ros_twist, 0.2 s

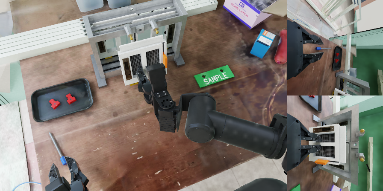R 579 -110 94, 92 -3 -40, -3 -100 1, 16. L 359 243 62, 86 23 -46, 26 -97 0, 37. Camera 155 50 783, 42 -15 -89, -34 -94 0

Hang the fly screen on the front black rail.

right_twist: {linear: {x: -0.002, y: 0.001, z: 0.000}, angular: {x: 0.00, y: 0.00, z: 0.00}}
right_gripper: {position: 0.000}
left_twist: {linear: {x: 0.000, y: 0.000, z: 0.000}, angular: {x: 0.00, y: 0.00, z: 0.00}}
left_gripper: {position: 0.036}
